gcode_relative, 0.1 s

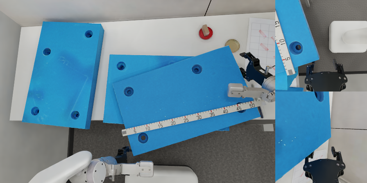R 711 -321 146, 72 29 -63, 62 11 77, 61. L 344 121 121, -1 -30 -95, -100 -3 2, 62. Camera 460 4 894, 19 11 -98, 0 -99 -11

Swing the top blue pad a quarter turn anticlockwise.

T1 G91 G1 X2.5 Y-0.4 Z-0.1 A-0.8 B-0.4 C0.9 S62.1
T2 G91 G1 X-4.4 Y-6.5 Z0.0 A-0.3 B-0.1 C0.3 S61.6
